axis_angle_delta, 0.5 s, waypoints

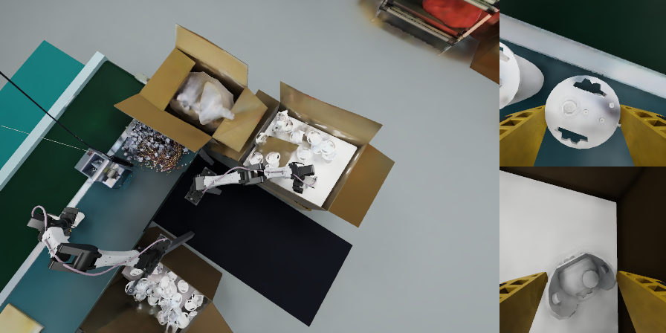R -512 -570 -97, -55 2 -83, -15 98 12, 93. L 481 306 57, 38 13 -92, 34 -94 1, 87. Camera -286 -298 1267, 9 -13 -99, -85 -53 0

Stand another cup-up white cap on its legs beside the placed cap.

right position: 0.6 0.1 -0.7; rotation: -0.07 -0.92 0.38 1.5; gripper: 9.4
left position: 0.0 -0.1 -0.3; rotation: -0.75 0.62 0.24 0.4; gripper: 8.1
